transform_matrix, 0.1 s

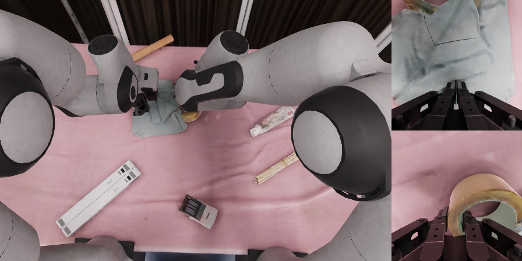R 540 26 43, 12 29 -95, -93 38 0, 19. L 480 184 26, 1 -14 -99, -100 -5 0, 1. Camera 90 1 853, 36 1 -93, 6 -100 1
right matrix: -0.357 -0.927 0.116 0.540 -0.881 0.376 0.287 0.026 -0.309 0.000 -0.951 0.043; gripper: 0.019
left matrix: 0.050 -0.999 0.008 0.480 -0.989 -0.051 -0.137 0.184 0.137 -0.001 -0.991 0.026; gripper: 0.001

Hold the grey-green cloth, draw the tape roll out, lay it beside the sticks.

right matrix: -0.357 -0.927 0.115 0.542 -0.881 0.376 0.288 0.023 -0.310 0.001 -0.951 0.047; gripper: 0.000
left matrix: 0.050 -0.999 0.006 0.480 -0.989 -0.051 -0.136 0.184 0.136 0.001 -0.991 0.020; gripper: 0.000
